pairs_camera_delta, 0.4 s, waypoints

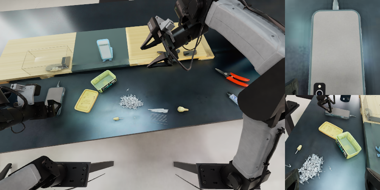R 18 -135 432, -85 41 33, -29 -89 34, 78. L -415 48 543, -2 -14 99, 100 -8 1, 97. Camera 518, -1 -44 -90

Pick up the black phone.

R: position x=+0 y=+0 z=+0 grip=+1 | L: position x=-6 y=-15 z=+39 rotation rx=+1.1 ry=-1.5 rz=-0.1 grip=+1
